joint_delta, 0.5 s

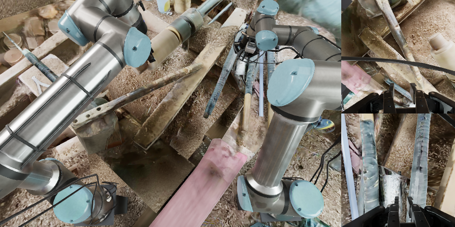R joints 82 -56 84 -118 -86 12, 700 -326 92, 3 6 -100, 33 94 7, 20. L joints 52 -89 87 -100 -101 42, 485 120 384, 4 -27 -96, 99 17 0, 36. Camera -17 48 968, 42 1 -91, -2 -100 -2

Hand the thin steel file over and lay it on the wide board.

R484532552411548485500 L497499497504501498499
